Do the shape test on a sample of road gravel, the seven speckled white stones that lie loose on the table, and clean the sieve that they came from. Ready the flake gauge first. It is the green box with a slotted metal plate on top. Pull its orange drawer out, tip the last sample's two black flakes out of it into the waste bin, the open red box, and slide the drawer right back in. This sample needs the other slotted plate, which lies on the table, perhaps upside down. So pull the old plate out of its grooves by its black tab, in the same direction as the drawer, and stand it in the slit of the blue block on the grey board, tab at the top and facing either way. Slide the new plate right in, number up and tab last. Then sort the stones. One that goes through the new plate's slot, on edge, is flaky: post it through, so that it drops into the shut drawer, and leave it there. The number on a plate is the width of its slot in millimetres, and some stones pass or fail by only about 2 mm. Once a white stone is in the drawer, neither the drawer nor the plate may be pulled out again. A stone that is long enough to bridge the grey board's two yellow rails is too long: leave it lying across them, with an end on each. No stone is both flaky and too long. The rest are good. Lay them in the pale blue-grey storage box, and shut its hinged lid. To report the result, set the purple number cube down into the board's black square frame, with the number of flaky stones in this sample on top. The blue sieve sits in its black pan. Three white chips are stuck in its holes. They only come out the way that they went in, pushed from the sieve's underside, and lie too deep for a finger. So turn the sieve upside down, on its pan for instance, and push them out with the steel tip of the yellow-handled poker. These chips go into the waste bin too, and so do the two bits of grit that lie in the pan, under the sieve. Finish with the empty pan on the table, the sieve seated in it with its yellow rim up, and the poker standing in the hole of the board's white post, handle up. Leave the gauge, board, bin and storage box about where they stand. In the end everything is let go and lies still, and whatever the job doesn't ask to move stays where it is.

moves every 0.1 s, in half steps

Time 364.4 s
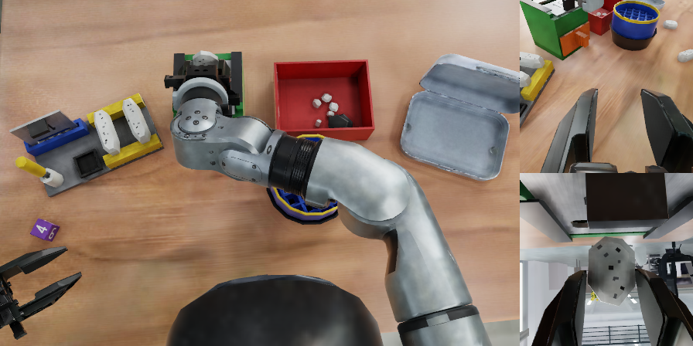C575 R483636326494557582400495496033e528601271 L446634257578534552557493418032e433606194

R498512496
R498508496
R498506496
R500506498
R500506498
R500506498
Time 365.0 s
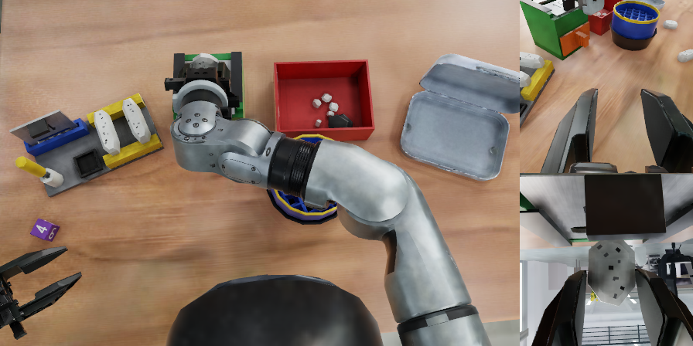C575 R482637326494557582400495495033e528602271 L446634257578534552557493418032e433606194

R500504498
hold
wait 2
R500504500
R500506500
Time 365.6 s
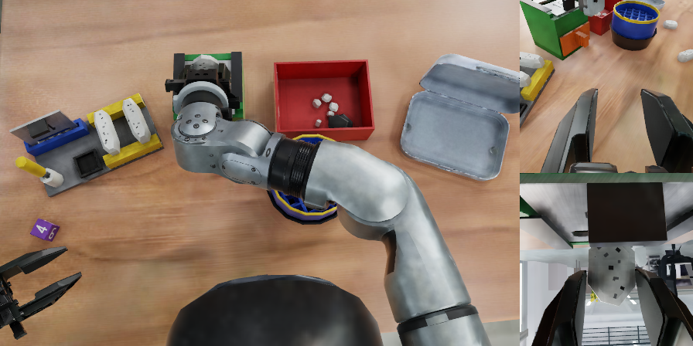C575 R482637326494558581400496495033e528602271 L446634257578534552557493418032e433606194

R500508500
R502510502
R502514504
R500514504
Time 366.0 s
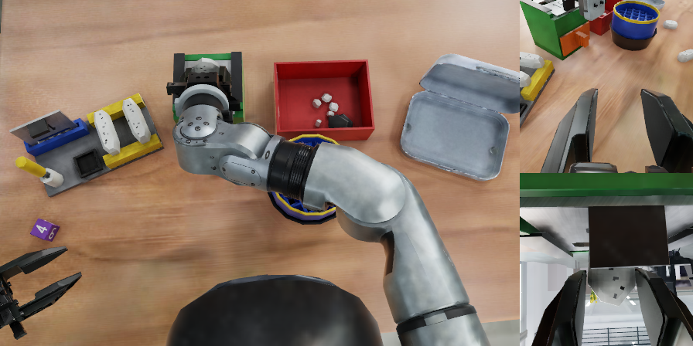C575 R482640326494558581400496495033e528603271 L446634257578534552557493418032e433606194

R500510504
R501508506
R501510506
R502510504
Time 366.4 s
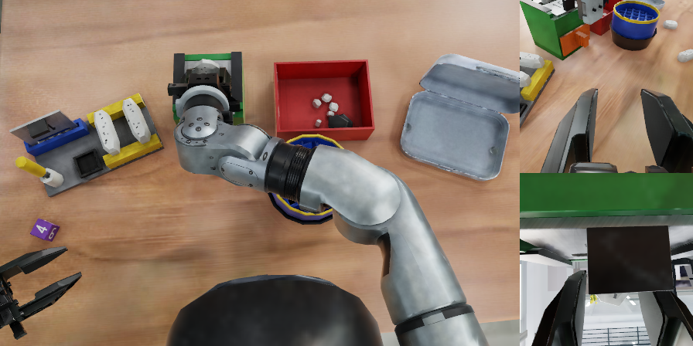C575 R482641327493558581400496495033e527604270 L446634257578534552557493418032e433606194

R500506502
hold
hold
hold
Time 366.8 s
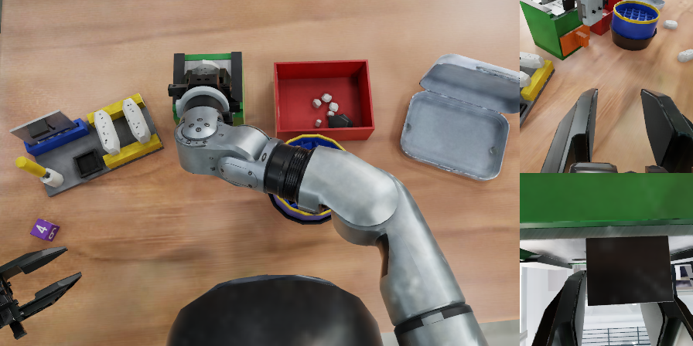C575 R482642327494558581400496495033e527605270 L446634257578534552557493418032e433606194

hold
R502500502500502498514
R502500502500502498512
R503484494500500498510
R502470484
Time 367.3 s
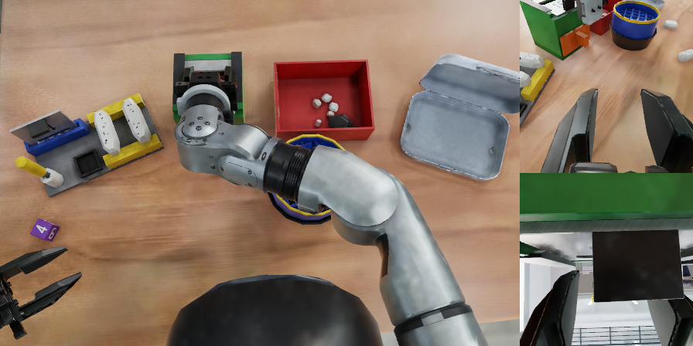C575 R483641327495557582400497496044e528604270 L446634257578534552557493418032e433606194

R505458464490488499500
R507456450482478498500
R513462443474468496500
R508472434470462495500
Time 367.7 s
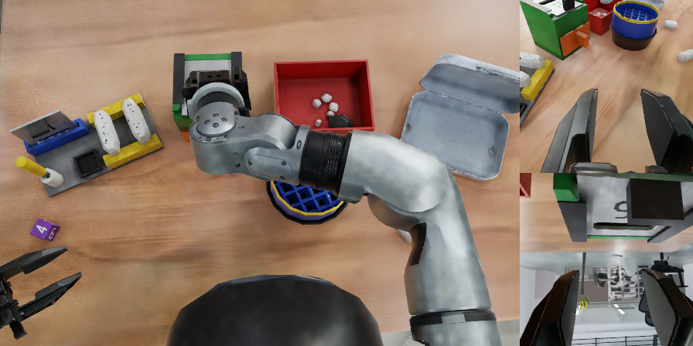C575 R487634321488564576401499486044e537598273 L446634257578534552557493418032e433606194

R512478435469460493500
R512480435467460493500
R515482431467460493500
R519484429467460493500
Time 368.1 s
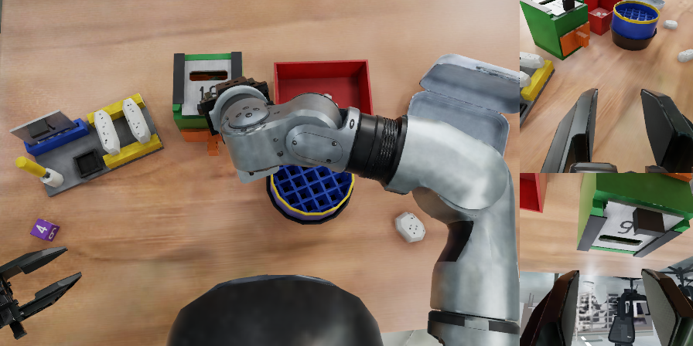C575 R492630312478577560406500466044e546592273 L446634257578534552557493418032e433606194

R522490422467460491500
R524492418467460489500
R528498414469464489500
R530502413469468489500
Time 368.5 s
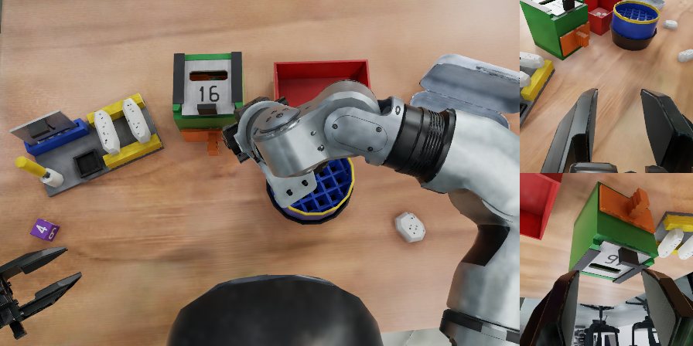C575 R497630300474588540415499447044e552587272 L446634257578534552557493418032e433606194

R523504426475476492500
R525512426477480492500
R529518424477484490500
R536526419475484488500
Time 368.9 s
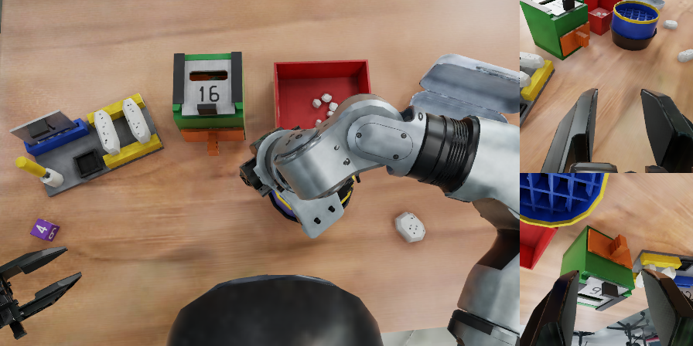C575 R502632288476594526421497439044e556586271 L446634257578534552557493418032e433606194

R524520438481486492500
R526524440483486490500
R530530437481484486500
R535538427480482482500
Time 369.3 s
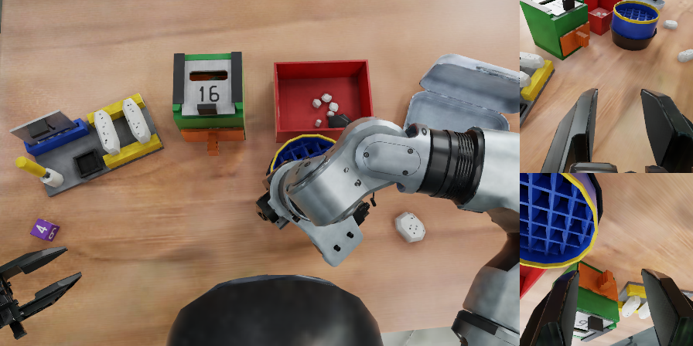C575 R507637278481597515427496432044e559588270 L446634257578534552557493418032e433606194

R537544427478480480500
R539546427478476478500
R534538443482480482500
R532540443482478480500
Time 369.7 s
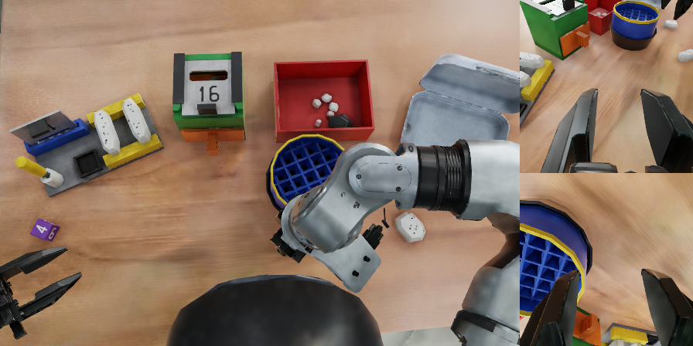C575 R513644268492600504435498424044e559590270 L446634257578534552557493418032e433606194

R534546441480476476500e483510508
R529538449484480478500e481504508
R532538455486480479500
R528540455486482479500
